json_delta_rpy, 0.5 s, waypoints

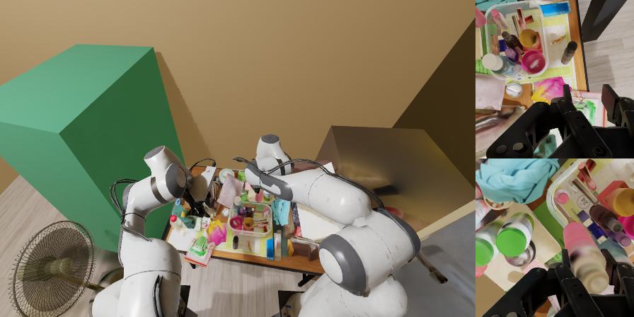R 471 -107 250, -2 1 -100, -71 70 2, 38. L 286 118 352, -9 -43 -90, -98 20 0, 39. Camera -102 -3 1123, 66 2 -75, 5 -100 2

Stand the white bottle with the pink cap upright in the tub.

{"right": {"position": {"x": -101.4, "y": -10.9, "z": -9.1}, "rotation": {"roll": -0.4, "pitch": -1.3, "yaw": -0.2}, "grip": 0.01}, "left": {"position": {"x": -0.1, "y": 0.2, "z": -0.1}, "rotation": {"roll": 0.0, "pitch": -0.1, "yaw": 0.0}}}
